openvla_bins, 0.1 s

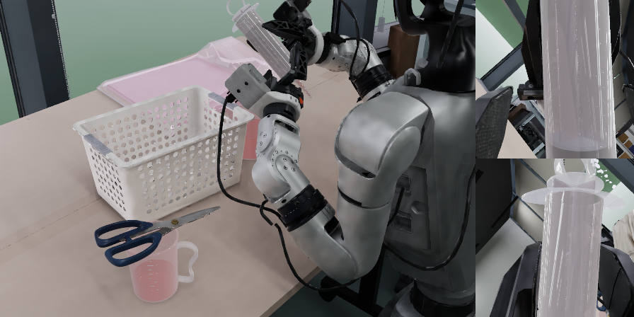R 36 -196 902, -82 -8 -57, -53 46 71, 38. L 73 -154 907, 10 -79 60, 54 -47 -70, 73. Camera 602, 0 -85 -52

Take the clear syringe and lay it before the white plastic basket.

128 128 128 128 128 128 0 127 128 126 128 128 128 99
